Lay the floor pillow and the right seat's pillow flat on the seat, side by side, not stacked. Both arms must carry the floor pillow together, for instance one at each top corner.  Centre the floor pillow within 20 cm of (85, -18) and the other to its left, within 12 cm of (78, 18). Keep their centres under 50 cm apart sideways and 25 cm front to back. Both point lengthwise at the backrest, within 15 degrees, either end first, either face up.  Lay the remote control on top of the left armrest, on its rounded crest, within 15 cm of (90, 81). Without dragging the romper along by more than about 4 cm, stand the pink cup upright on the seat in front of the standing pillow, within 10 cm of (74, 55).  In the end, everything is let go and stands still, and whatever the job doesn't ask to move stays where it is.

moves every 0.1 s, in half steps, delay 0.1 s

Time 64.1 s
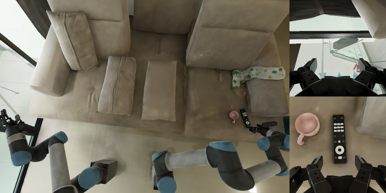C571 R713811296493588546599500515066 L311717302447513584507599489085

R498526516500496500500
R498530520
R498524518
R498524518
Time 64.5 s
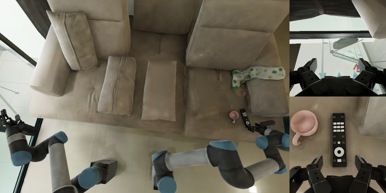C571 R714815298492588546599500517066 L311717302447513584507599489085

R496524518
R496530520
R494524515
R496520514
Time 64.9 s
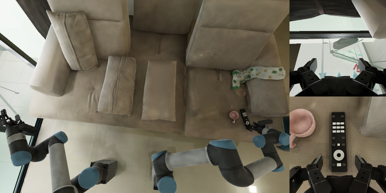C571 R713820301492588546598500517066 L311717302447513584507599489085

R495516511
R497514512
R495510508
R497506506
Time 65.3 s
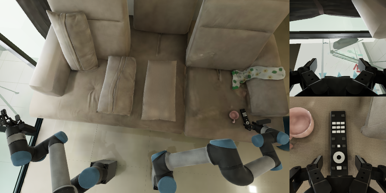C571 R713822302492588546598500517066 L311717302447513584507599489085

R495504506
R497502506500500500460
R498502504500500500460
R498500504500500500460
